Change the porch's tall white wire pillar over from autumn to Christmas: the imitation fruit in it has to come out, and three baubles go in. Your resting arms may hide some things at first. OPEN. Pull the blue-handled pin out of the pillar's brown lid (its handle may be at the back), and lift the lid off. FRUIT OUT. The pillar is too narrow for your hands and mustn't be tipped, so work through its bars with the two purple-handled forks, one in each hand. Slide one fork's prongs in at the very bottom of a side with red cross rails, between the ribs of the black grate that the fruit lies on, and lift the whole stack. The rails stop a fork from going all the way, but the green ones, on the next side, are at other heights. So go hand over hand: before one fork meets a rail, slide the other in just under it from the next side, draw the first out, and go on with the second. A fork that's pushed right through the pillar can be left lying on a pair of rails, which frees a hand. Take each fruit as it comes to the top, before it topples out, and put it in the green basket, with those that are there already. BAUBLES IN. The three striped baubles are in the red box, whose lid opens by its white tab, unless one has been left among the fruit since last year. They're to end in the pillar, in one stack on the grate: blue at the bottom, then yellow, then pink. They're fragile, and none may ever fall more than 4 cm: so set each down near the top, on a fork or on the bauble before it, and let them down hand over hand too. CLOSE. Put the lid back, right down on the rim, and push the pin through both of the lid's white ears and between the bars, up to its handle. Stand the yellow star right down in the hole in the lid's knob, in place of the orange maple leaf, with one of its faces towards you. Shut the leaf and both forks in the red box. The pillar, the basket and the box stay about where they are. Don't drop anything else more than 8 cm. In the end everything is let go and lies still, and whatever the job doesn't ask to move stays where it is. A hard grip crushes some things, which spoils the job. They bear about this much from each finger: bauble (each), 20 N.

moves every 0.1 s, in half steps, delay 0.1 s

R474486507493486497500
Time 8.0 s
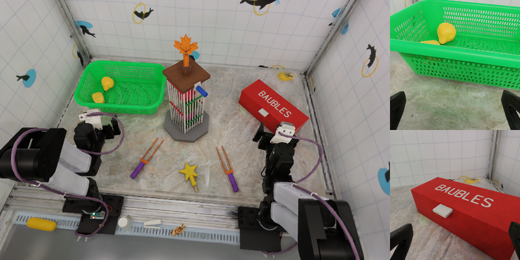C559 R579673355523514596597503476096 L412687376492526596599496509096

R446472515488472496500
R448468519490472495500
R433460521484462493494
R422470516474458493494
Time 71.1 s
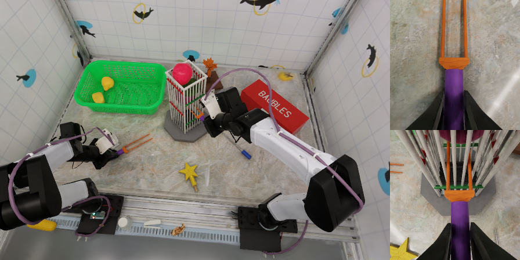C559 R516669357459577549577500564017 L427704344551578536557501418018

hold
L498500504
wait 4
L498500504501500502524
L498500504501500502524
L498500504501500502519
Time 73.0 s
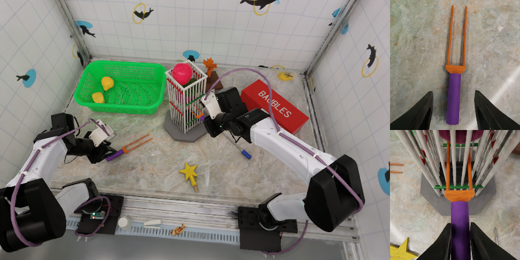C559 R516669357459577549577500564017 L426691344549579538563498422040

L556390517492482503509
L552386519493480504540
L552384519496480505536
L552384519498480504531
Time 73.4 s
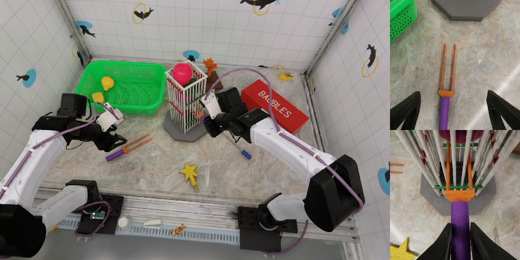C559 R516669357459577549577500564017 L440670348549578538563498423074

L549388521498478504513
L550390523498478504507
L551388525499480503500
L553390528502480503500
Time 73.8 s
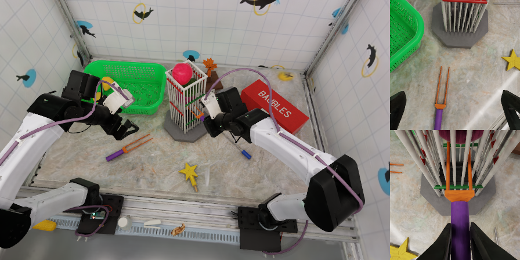C559 R516669357459577549577500564017 L451651351549577540566497425095

L556392529502480503500
L559394534504480502500
L562396539505480504500
L569404549507482503500
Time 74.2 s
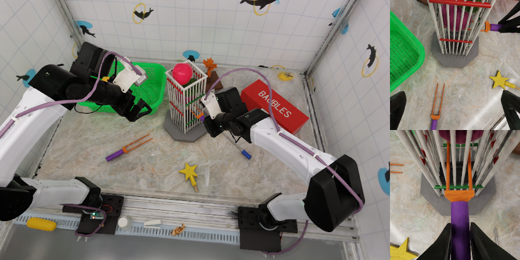C559 R516669357459577549577500564017 L464632356549576543569497427095

L577410558508484502500
L567438557508486502500
L551460548507488503500
L535476537505490504500
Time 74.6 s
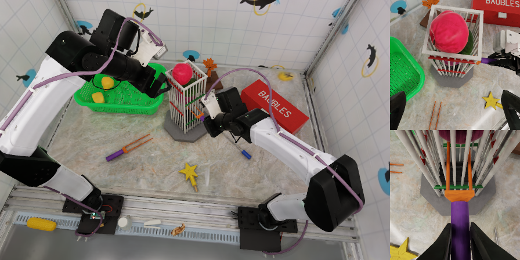C559 R516669357459577549577500564017 L478619364549574547571497430095

L526478531507492503500
L524480527508494502500
L521484522508496502500
L518486522509496504500
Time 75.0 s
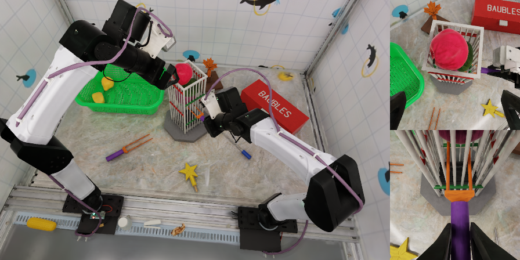C559 R516669357459577549577500564017 L482617368548574548573497432095

L518486522511498503500
L517488520510498501500
L517486520510498501500
L520484521510498501500
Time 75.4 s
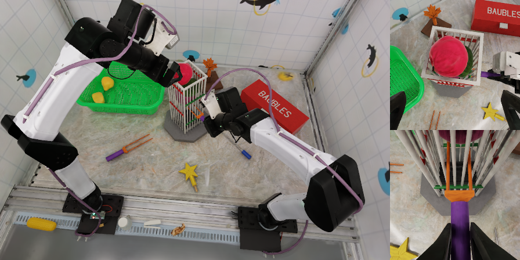C559 R516669357459577549577500564017 L484617371548573548573497432095

L520484521510498501500
L514488515508498502500
L509492511508498502500
L507490507508498502500
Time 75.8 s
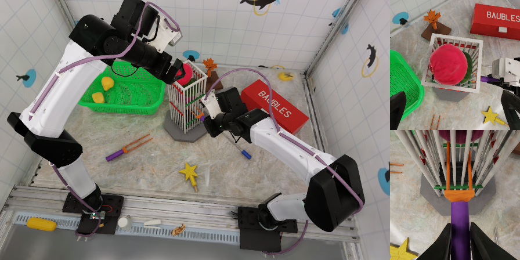C559 R516669357459577549577500564017 L486616372549572549573497432095

L507490507508498502500
L507490507508498502500
L507490507508498502500
L505492508508498502500
L503494508506498501500
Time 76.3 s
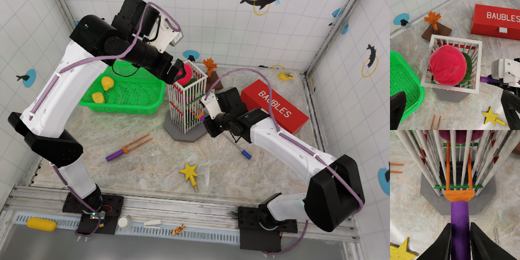C559 R516669357459577549577500564017 L487615372548572550573499432095

L503496508
L501496506
L502496503
L503496501
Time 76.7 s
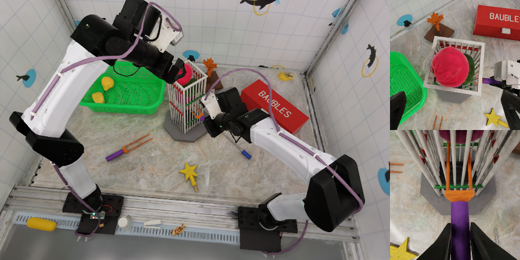C559 R516669357459577549577500564017 L487615373547572551574500432095

L503496501
L503496501
L503496501
L503496501
L503496501
L503496501
L503496501
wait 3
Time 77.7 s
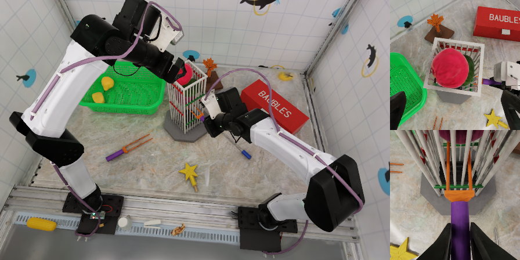C559 R516669357459577549577500564017 L487614373547571552574500432095

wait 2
R501496497
R501492494496500498490
R501486494
R502476496
R496462505503500501490
R493450511508500505490
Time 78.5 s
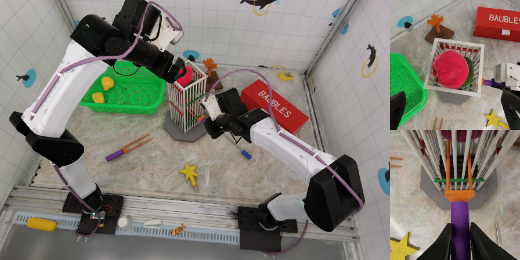C559 R517670356460579546577501564017 L487614373547571552574500432095

R491454513508500505490
R492460510508500505490
R494464509507500503490
R494468509507500503490
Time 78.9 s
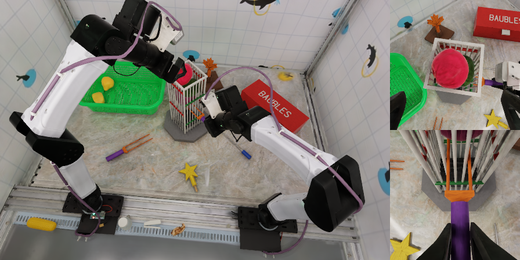C559 R516668356460579547577501564017 L487614373547571552574500432095

R494468509507500503490
R494468509507500503490
R494470509507500503490
R497480507507500503490
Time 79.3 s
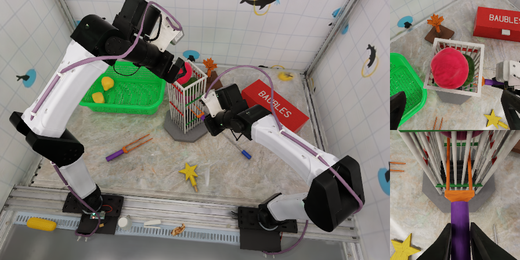C559 R516666357460578547577501564017 L487614373547571552574500432095

R498488504
R497492502
R499492503
R499492503
R499492503
R499492503
R499492503
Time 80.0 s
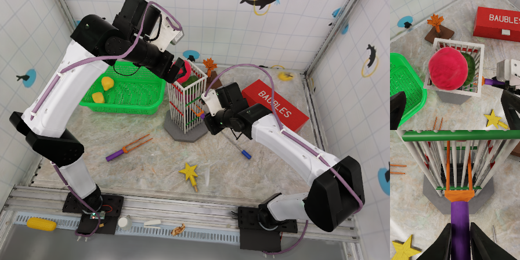C559 R516665357459578548577501564017 L487614373547571552574500432095

R499494503
R499496503
R500498504
R500498504
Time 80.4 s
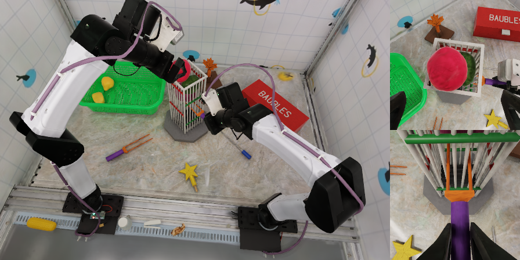C559 R516664357459577548577501564017 L487614373547571552574500432095

hold
hold
hold
hold
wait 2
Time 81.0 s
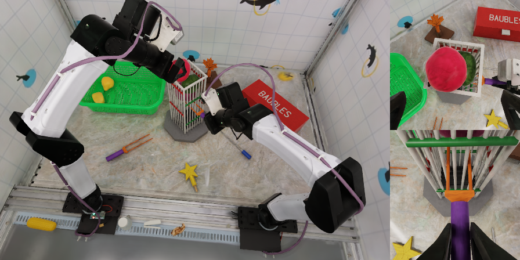C559 R516664357459577549577500564017 L487614373547571552574500432095

hold
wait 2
R501504497 L510510524505498497500
R501504497 L523520547507496493500
R501504497 L525540555506494494500
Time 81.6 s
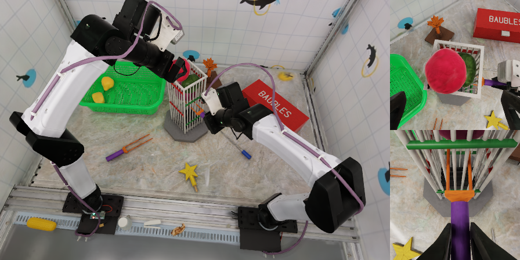C559 R516663357458576549577500564017 L488614374548570553574500432095

R502504499 L521554553502494499500
R502504499 L519556545
R501504497 L514550541
R501504497 L510548534498496501500
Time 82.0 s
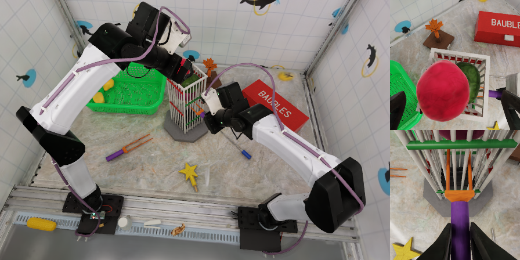C559 R516663357458576549577500564017 L493621379549569553574500432095

R501504497 L509548532
R502504499 L502540525496496505500
R502504499 L493536516494496506500
R502504499 L489524512496496505500
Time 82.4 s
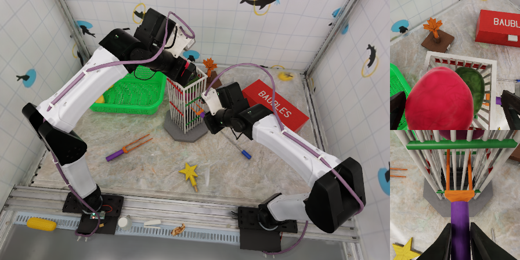C559 R516663358458576549577500564017 L495626382548570553574500432095

R501504497 L486516509
L485514507497496502495
L485514507497496502495
L485514507497496502491
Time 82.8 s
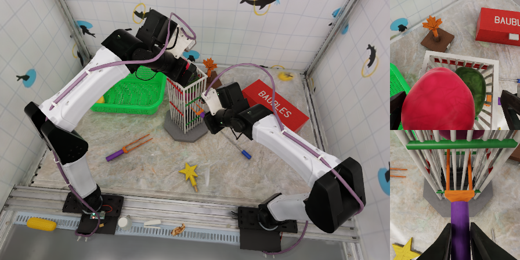C559 R516663358458576549577500564017 L495627382548570553574500432093

L485514507497496502491
L487514506497496502491
L492510503498498501491
L496502500500498500491
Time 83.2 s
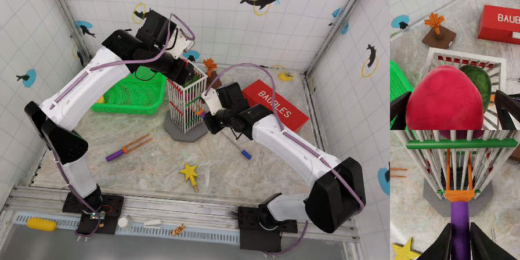C559 R516663358458576549577500564017 L494629383547571552574500433082

L497496499500500500491
L498494497502500499491
L500494496502500499491
L500494496500500500491
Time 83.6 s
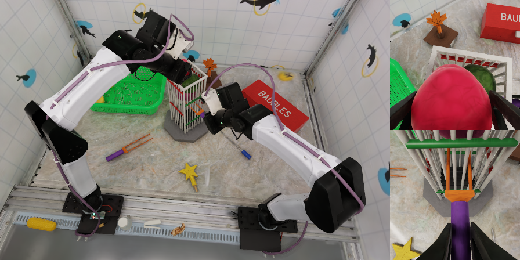C559 R516664357458576549577500564017 L493630384545572553575501434067

L501494494499502498491
L501494494499502498491
L501494494499502498495
L501494494499502498495
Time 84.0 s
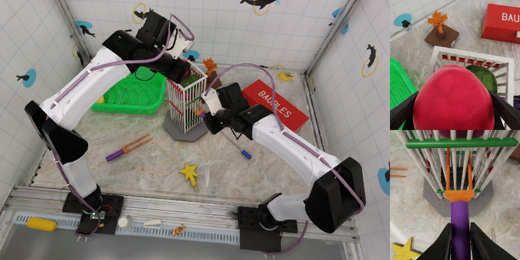C559 R516664357458576549577500564017 L493630384545572553576501435063

L493486485495502503495
L488480477490502506506
L494456487495502503500
L508450505500500500500
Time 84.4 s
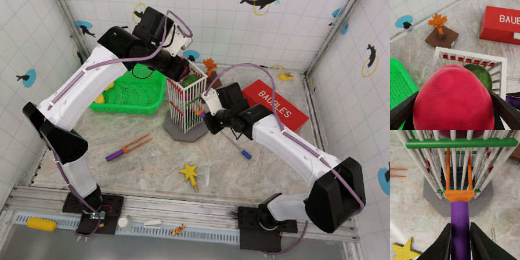C559 R516664357458576549577500564017 L492624383546571554575501434063

L511484510
L506518506491500508500
L498540501488500510500
L501536502489500509500
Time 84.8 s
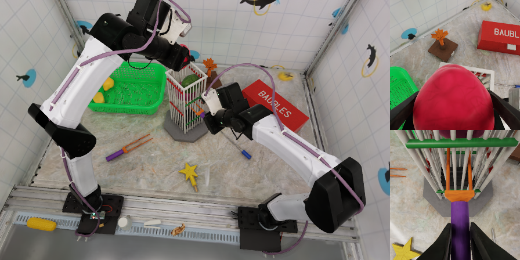C559 R516664357458576549577500564017 L493616384548568556575501434063

L504528502493500507500
L505526504493500507500
L503522505494500506500
L502512503
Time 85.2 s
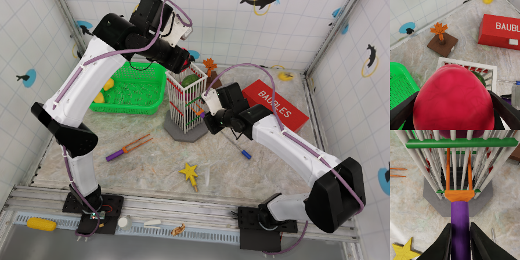C559 R516664357458576549577500564017 L493619384546571554575501434063

hold
L500496500
L498494501
hold
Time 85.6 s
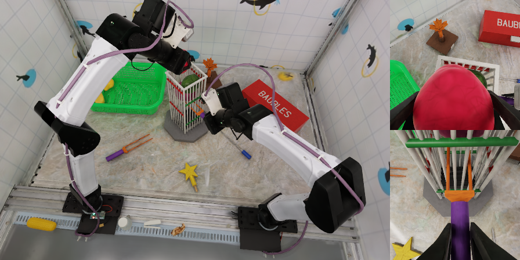C559 R516664357458576549577500564017 L493620384545572553575501434063

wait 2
R502488496496500498490 L487486506502498496500
R505478492493500497490 L473474510505494492500
R498452504502498503490 L464458513507494489500
R487428520514498510490 L451444519510492486500
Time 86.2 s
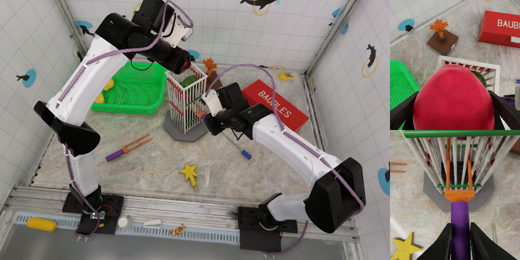C559 R516664356460579547577501564017 L492620385545572553576501435063

R481434526525498517490 L436432522514490482500
R481448526531498523490 L426422521518490479500
R481458526531498523490 L436426514516492480500
R483474525528498522490 L436448519515494483500
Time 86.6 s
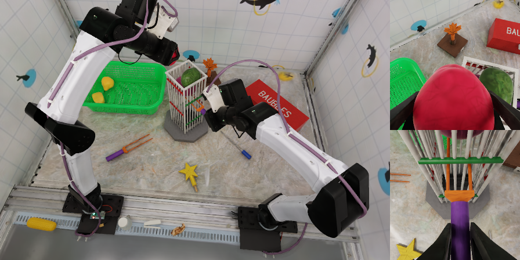C559 R516658357456573553577499564017 L482615390544569558581498441063

R483480525527498523490 L437474528513494487500
R483482522527498523490 L431488534512494490500
R483476522528498525490 L431498536512492493500
R480470524529496527490 L439502534513494494500
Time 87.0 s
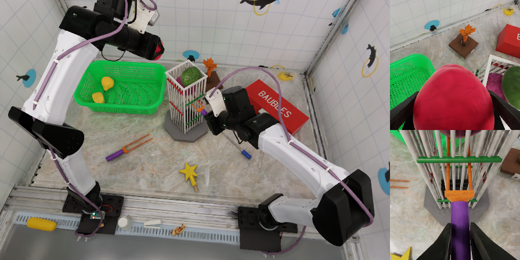C559 R516660357453566558577498564017 L470616394542568561585494447063

R480468524530496526490 L442510532512496497500
R481466522525496522490 L462496522514500496500
R485478517519498519490 L463502523512498497500
R488490510515498517490 L462510526513498499500
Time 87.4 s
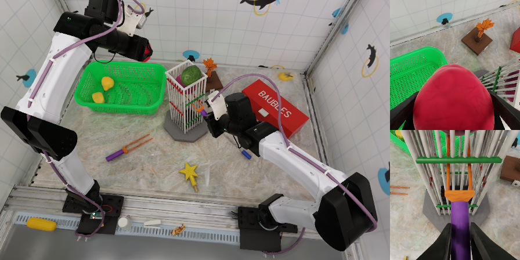C559 R515662358449559563577498564017 L461623399538569561588494452063

R493508504511498514490 L451524531510494501500
R493504504509498511490 L461510524512496500500
R489488509510496512490 L468512527512496500500
R488472515513496513490 L471522530512496500500
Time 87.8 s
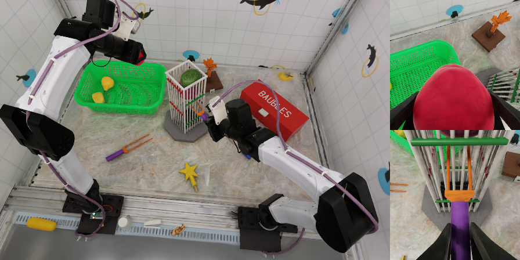C559 R516666357449558563577499564017 L454630403534571561590495456063

R488470515512496511490 L463540535508494502500
R489474512511498510490 L470524528508496502500
R488476510509498511490 L472524531511494503500
R489478509508498509490 L475536539509494504500
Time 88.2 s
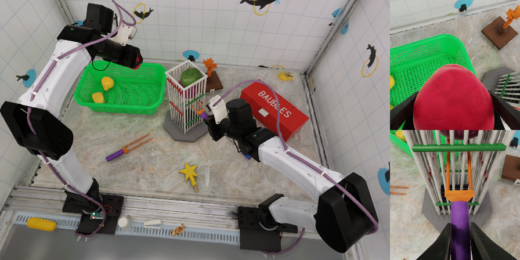C559 R516665358448557564577499564017 L449637405531573561591495460063

R493484507507498507490 L467562545503490505500
R496490505 L464572551501488506500
R498496501 L467584556503486508500
L470590557501486509500
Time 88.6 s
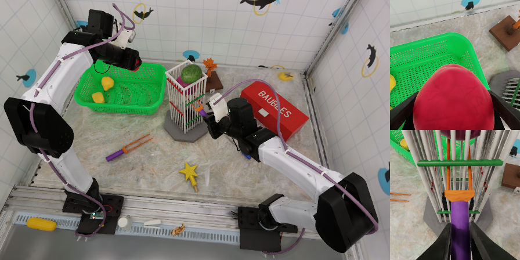C559 R515663359445552565576499565017 L446645410528574561593495463063

L471588556501484509500
L472584560503482508500
L472582558501480506500
L477586557501480506500
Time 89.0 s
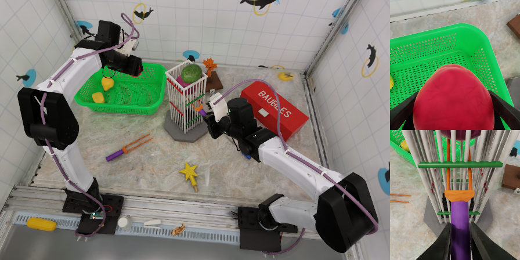C559 R514663359445551566576499565017 L445657415524577559594497467063

L481588557501478506500
L483586556501478506500
L488588552500482504500
L493586549502484503500
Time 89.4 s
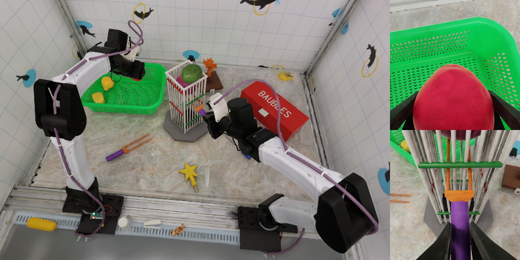C559 R514662359445551566576499565017 L443672423517580558597499474063

L496570543505488504500
L497558533507490503500
L494548525508492502500
L495546515507494500500
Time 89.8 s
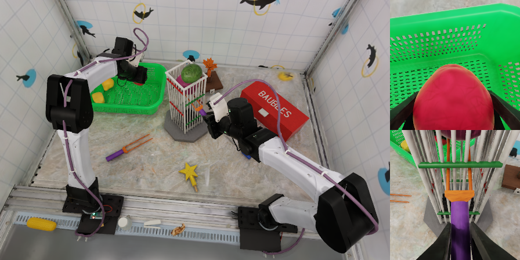C559 R514662359445551566576499565017 L443683428514581558597499478063

L495546508504496502500
L495546503
L493542500499496503500
L493540497
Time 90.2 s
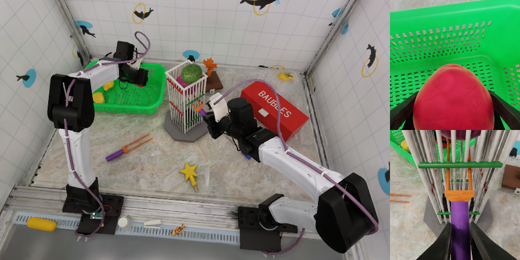C559 R514662359445551566576499565017 L443687429514580558598499478063

L492540495
L491540494498496504500
L491540494497496502500
L492538495498496504500
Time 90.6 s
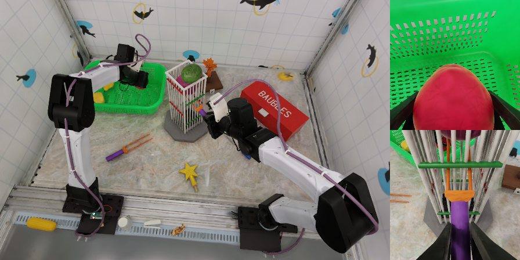C559 R514662359445551566576499565017 L443690428514581558598499478063

L492534495
L492530495
L493526497
L493524497
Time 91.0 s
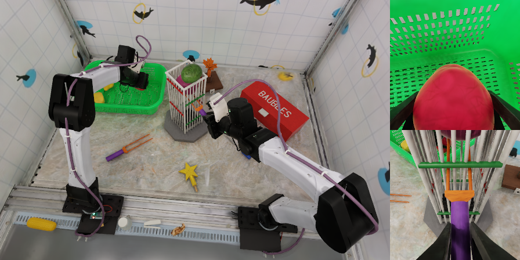C559 R514662359445551566576499565017 L443691428513581557598499478063

L493524497
L493526497
L494522499
L496512500
hold
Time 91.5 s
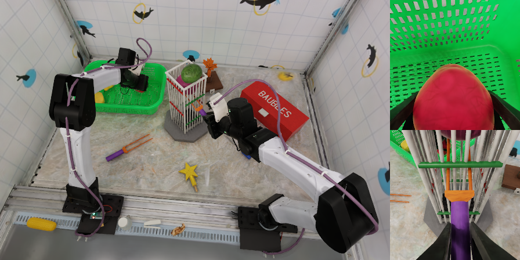C559 R515662359445551566576499565017 L442694427512582556598500479063

hold
hold
hold
hold
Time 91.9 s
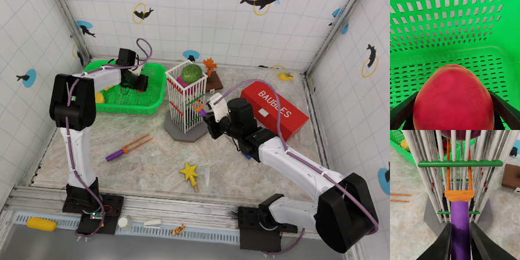C559 R515663359445552565576499565017 L442694428511581557598501480063

hold
L502498499499500498520
L502498499499500498520
L502498499499500498512
hold
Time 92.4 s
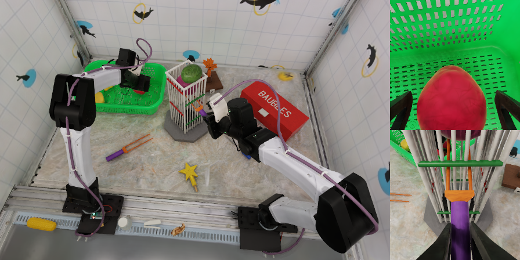C559 R515663359445552565576499565017 L442695428511581557598501480082

hold
hold
L499482484494502501500
L497466469489502502500
L496442460489506502500
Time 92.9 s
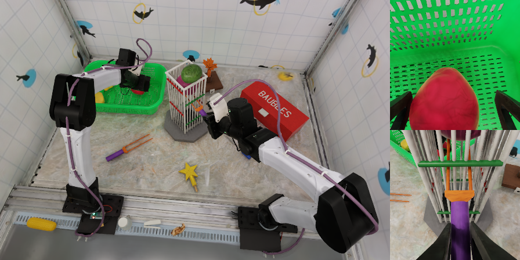C559 R515663359445552565576499565017 L442695427511582556598501480082

L497410457494508499500
L494368452502516496500
L492342446506524491500
L487336435505528490500
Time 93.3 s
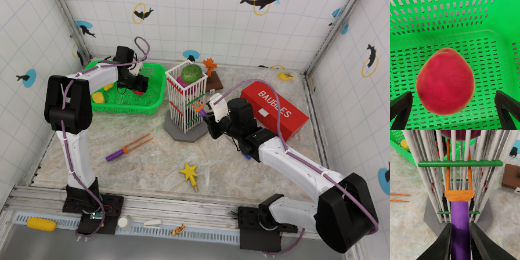C559 R515663359445552565576499565017 L441688420512585552598500478082

L483342423505530490500
L483352416504528491500
L490356409502528492500
L505358407502528492508
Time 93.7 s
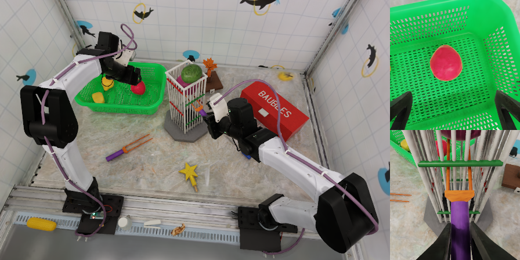C559 R515663359445552565576499565017 L439667412521582553595497468082

L513358404502528492508
L519364398502528492510
L526368394500526493506
L536376392501526494500
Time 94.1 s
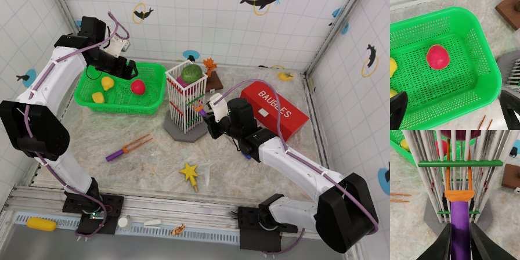C559 R515663359445552565576499565017 L440647401529580553591494459094

L545380391501524494500
L561386391502526496500
L565390393502524496500
L574398399505520497500
